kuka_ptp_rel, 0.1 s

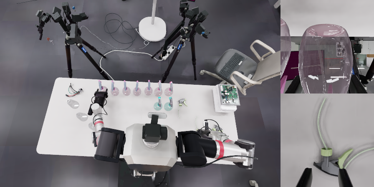R joints 18 -89 38 -106 6 13 2, 114 -468 86, 28 0 -96, -6 -100 -2, 39. L joints -19 20 20 -60 103 18 2, 449 425 107, 91 4 -42, -4 100 0, 70. Camera -6 52 1386, 32 2 -95, 5 -100 0

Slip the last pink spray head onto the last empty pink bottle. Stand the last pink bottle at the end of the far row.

R: GRIP(38.1)
L: PTP_REL {A1 -0.94, A2 -0.63, A3 1.52, A4 1.79, A5 1.16, A6 1.15, A7 3.08}
L: GRIP(29.9)
